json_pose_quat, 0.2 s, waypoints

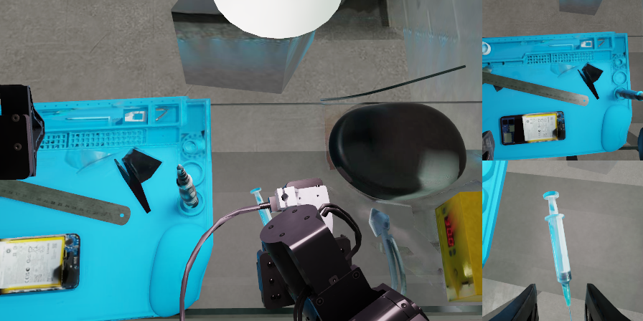R 220 -56 62, 50 20 -84, 19 -97 -12, 34. L 277 221 302, 45 -1 -89, 0 -100 2, 98. Camera 101 -1 700, 34 0 -94, -1 -100 0
{"right": {"position": [0.220, -0.056, 0.062], "rotation": [0.082, -0.957, -0.076, -0.269], "gripper": 0.034}, "left": {"position": [0.277, 0.221, 0.302], "rotation": [0.009, 0.973, 0.004, 0.232], "gripper": 0.098}}

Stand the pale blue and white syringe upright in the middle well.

{"right": {"position": [0.231, -0.053, 0.066], "rotation": [0.079, -0.920, -0.122, -0.363], "gripper": 0.035}}
